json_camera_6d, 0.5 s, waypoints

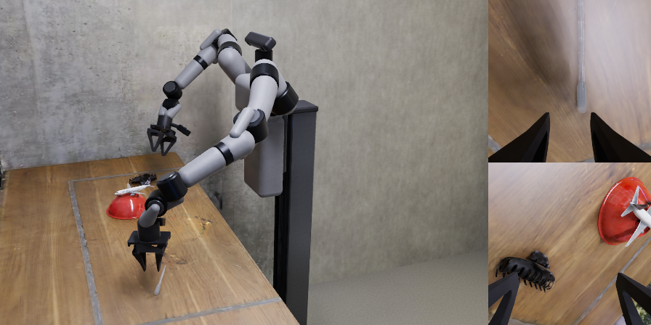R -327 -45 2133, -16 98 -14, -29 -18 -94, 85. L -247 278 1477, 1 94 35, 100 1 -7, 34. Base. Camera 836, 0 -94 -34
{"right": {"position": [-0.327, -0.045, 2.133], "rotation": [0.944, 0.113, -0.311, -0.288, -0.184, -0.940], "gripper": 0.085}, "left": {"position": [-0.247, 0.278, 1.477], "rotation": [0.070, -0.351, 0.934, 0.997, 0.015, -0.070], "gripper": 0.034}, "base": [0.000, 0.000, 0.000]}

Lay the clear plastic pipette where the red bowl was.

{"right": {"position": [-0.328, -0.045, 2.133], "rotation": [0.943, 0.112, -0.312, -0.289, -0.186, -0.939], "gripper": 0.086}, "left": {"position": [-0.240, 0.281, 1.467], "rotation": [0.048, -0.347, 0.937, 0.999, 0.007, -0.049], "gripper": 0.036}, "base": [0.000, 0.000, 0.000]}
